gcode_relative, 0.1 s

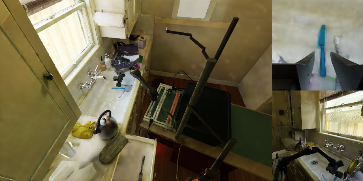R 522 -151 70, 31 15 -94, 40 -92 -2, 34. Camera -196 826 1250, 29 -61 -73, -90 -43 0

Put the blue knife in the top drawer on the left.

G91 G1 X-0.3 Y0.1 Z0.1 A0.0 B0.0 C0.0 S34.2
